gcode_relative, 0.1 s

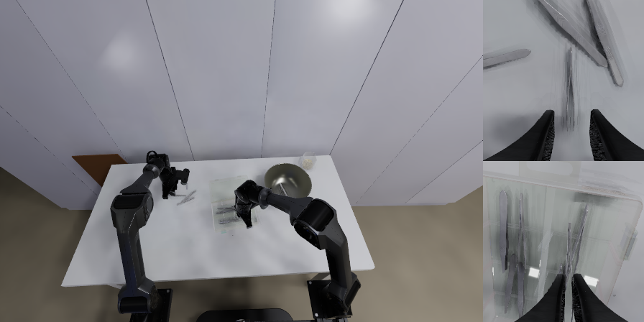R 304 -9 61, 6 11 -99, -95 -28 -9, 6. L 443 302 48, -2 1 -100, -100 6 2, 26. Camera -85 -7 913, 62 -1 -78, -4 -100 -1

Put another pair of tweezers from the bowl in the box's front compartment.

T1 G91 G1 X0.4 Y0.2 Z-2.7 A0.0 B0.0 C0.0 S0.0
T2 G91 G1 X-0.5 Y0.1 Z-2.2 A0.0 B0.0 C0.0 S25.6
